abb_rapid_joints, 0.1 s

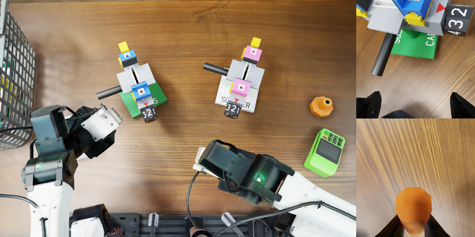R joints 57 67 51 -63 14 -17, 149 -95 132, 30 1 -95, 91 -29 28, 20. L joints 12 52 40 -41 24 58, 258 234 164, 62 -29 -73, -70 -62 -35, 66. Camera 30 32 906, 30 1 -95, 0 -100 -1
T_ROB_R: MoveAbsJ [57.4,67.1,50.7,-63.4,14.2,-16.7], vmax, fine, tool0;
T_ROB_R: g_MoveTo 19.8;
T_ROB_L: MoveAbsJ [11.8,52.2,39.6,-41.2,23.9,58.5], vmax, fine, tool0;
T_ROB_L: g_MoveTo 65.5;

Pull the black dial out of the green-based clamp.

T_ROB_R: MoveAbsJ [44.2,53.4,43.1,-60.3,10.8,-22.7], vmax, fine, tool0;
T_ROB_R: g_MoveTo 4.2;
T_ROB_L: MoveAbsJ [-12.4,40.4,31.6,-40.0,-4.6,29.2], vmax, fine, tool0;
T_ROB_L: g_MoveTo 65.9;
